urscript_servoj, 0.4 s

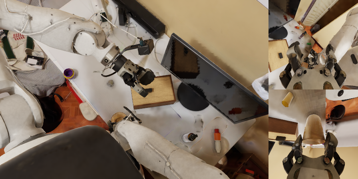R joints 19 -99 -40 -106 -157 -24 -23, 221 128 100, 5 34 -94, -98 18 1, 80. L joints 119 21 -104 -121 -35 -34 -9, 360 128 357, 27 -92 -29, -61 -40 68, 83. Camera 200 -2 1041, 17 22 -96, 79 -61 0
servoj([0.3229, -1.7275, -0.7012, -1.8512, -2.7454, -0.4185, -0.4012]) # right
rq_move(84) # right
servoj([2.0813, 0.3613, -1.8086, -2.1165, -0.6075, -0.5897, -0.1494]) # left
rq_move(78) # left

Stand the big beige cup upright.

servoj([0.3119, -1.7477, -0.7229, -1.8297, -2.7527, -0.4136, -0.3917]) # right
rq_move(171) # right
